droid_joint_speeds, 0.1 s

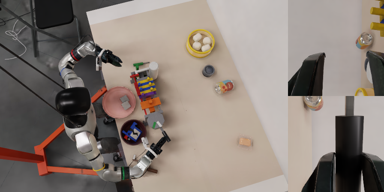R joints -25 -50 8 26 -43 -45 -10, 378 -184 123, 83 56 1, 0 -2 100, 18. L joints 18 57 46 -12 -15 -49 -46, 232 217 244, 74 -67 -9, -18 -7 -98, 31. Camera 224 -340 1413, 7 29 -95, 97 -24 0

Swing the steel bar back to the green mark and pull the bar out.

[0.88, 0.07, -0.34, -1.18, 0.10, 0.81, 0.21, 1.00, 0.00, 0.00, 0.00, 0.00, 0.00, 0.00, 0.00, 0.63]
